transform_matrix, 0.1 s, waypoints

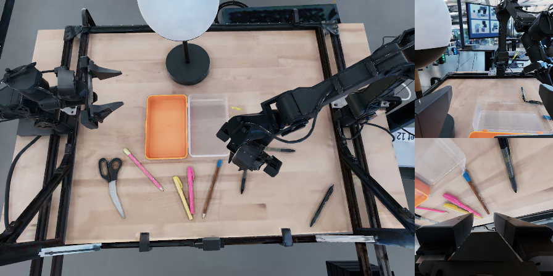R -159 -78 100, -36 39 -85, -61 -79 -10, 29. L 16 220 218, 11 -99 7, -99 -11 -3, 80. Camera -306 12 809, 30 -2 -95, -3 -100 1
right matrix: 0.704 -0.610 -0.363 -0.159 -0.478 -0.786 0.392 -0.078 -0.525 -0.102 -0.845 0.100; gripper: 0.029
left matrix: -0.042 -0.993 0.107 0.016 0.067 -0.109 -0.992 0.220 0.997 -0.034 0.071 0.218; gripper: 0.080

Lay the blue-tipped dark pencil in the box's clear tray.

right matrix: 0.858 -0.464 -0.222 -0.189 -0.432 -0.884 0.178 -0.042 -0.279 -0.057 -0.959 0.072; gripper: 0.028
left matrix: -0.042 -0.993 0.107 0.016 0.067 -0.110 -0.992 0.220 0.997 -0.034 0.071 0.218
